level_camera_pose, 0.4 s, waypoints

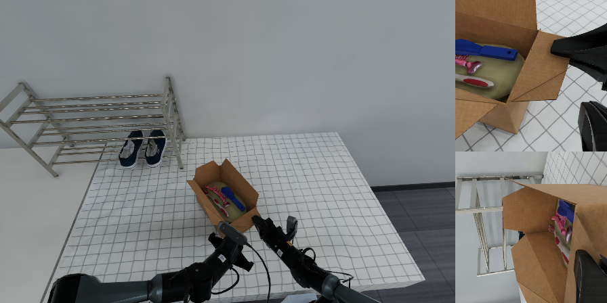R 107 738 346, -54 22 81, 15 97 -17, 3. L 47 698 258, 47 60 65, 80 1 -60, 0. Camera 926, 1 74 67, 100 -1 0
R527684337446522581515597483003 L512674315547560565580501440000

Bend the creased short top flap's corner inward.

R527684336446521581514598484000 L511679315548557566580501440000
